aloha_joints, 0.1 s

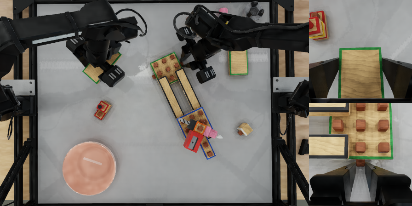R joints -33 109 57 -20 -26 126, 140 -104 18, -21 46 -86, 91 42 0, 13. L joints 28 123 88 -84 10 -16, 104 195 70, -37 34 -86, 69 73 -1, 63. Camera -5 -6 716, 1 1 -100, -1 -100 -1
[0.496, 2.155, 1.536, -1.474, 0.169, -0.286, 0.79, -0.570, 1.897, 0.989, -0.345, -0.449, 2.205, 0.17]

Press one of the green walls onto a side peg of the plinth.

[0.471, 2.099, 1.513, -1.397, 0.139, -0.280, 0.28, -0.570, 1.897, 0.989, -0.345, -0.449, 2.205, 0.00]
